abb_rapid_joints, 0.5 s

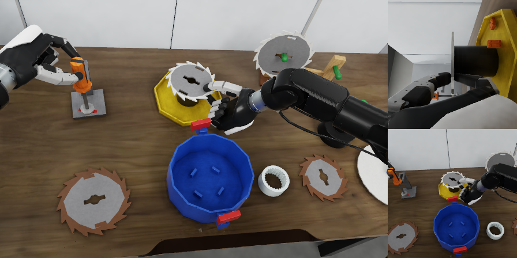R joints -64 -24 71 28 160 18 -50, 576 -18 84, 65 76 0, 0 0 -100, 3, tips -5 132 176, -4 153 173, -14 122 115, -33 124 111, -52 127 109. L joints -56 66 -87 10 -55 -5 9, 549 265 205, 9 -82 -57, 99 3 11, 24, tips 9 122 179, 8 165 176, 17 124 114, 36 124 110, 55 128 108. Camera 84 181 724, 50 -20 -84, -16 -98 14
T_ROB_R: MoveAbsJ [-64.4,-24.0,71.1,27.6,160.0,17.5,-50.2], vmax, fine, tool0;
T_ROB_R: g_MoveTo 2.9;
T_ROB_R: Set_thumb [-4.8,132.5,176.0];
T_ROB_R: Set_index [-4.0,153.0,173.0];
T_ROB_R: Set_middle [-14.2,122.1,114.8];
T_ROB_R: Set_ring [-33.3,123.9,111.1];
T_ROB_R: Set_little [-52.1,127.3,108.7];
T_ROB_L: MoveAbsJ [-55.7,65.9,-87.1,10.2,-55.2,-5.3,9.4], vmax, fine, tool0;
T_ROB_L: g_MoveTo 24.2;
T_ROB_L: Set_thumb [9.4,121.9,178.9];
T_ROB_L: Set_index [7.5,164.7,176.0];
T_ROB_L: Set_middle [17.2,123.7,114.4];
T_ROB_L: Set_ring [35.6,124.1,110.3];
T_ROB_L: Set_little [55.0,127.9,108.1];

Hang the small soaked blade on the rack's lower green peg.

T_ROB_R: g_MoveTo 0.0;
T_ROB_R: Set_middle [-14.1,122.1,114.7];
T_ROB_L: MoveAbsJ [-55.9,58.8,-86.2,25.5,-55.7,-9.3,2.1], vmax, fine, tool0;
T_ROB_L: g_MoveTo 0.0;
T_ROB_L: Set_thumb [9.4,121.8,178.9];
T_ROB_L: Set_little [55.0,127.9,108.0];
